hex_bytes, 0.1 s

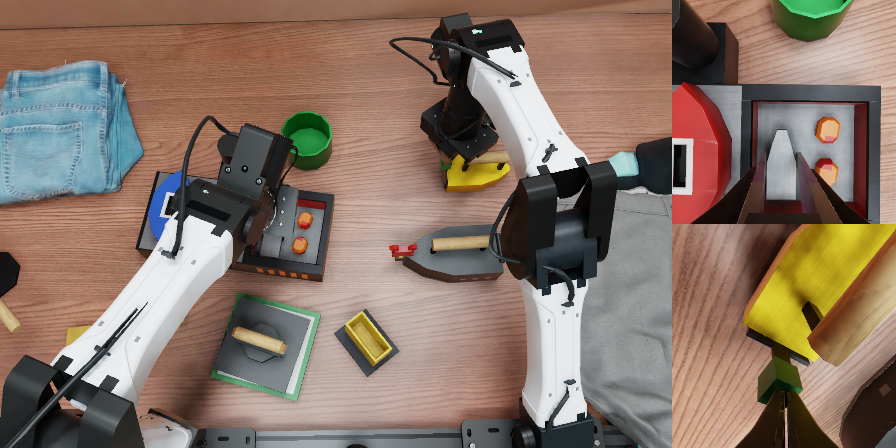R 179 814 412, 0 99 -12, 61 -10 -78, 4. L -98 759 309, 5 90 43, 99 1 -14, 25. Camera 893, 0 94 34, 100 0 0

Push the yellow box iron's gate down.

7FE8037FC800800800F328098008017FD80A7FAD99
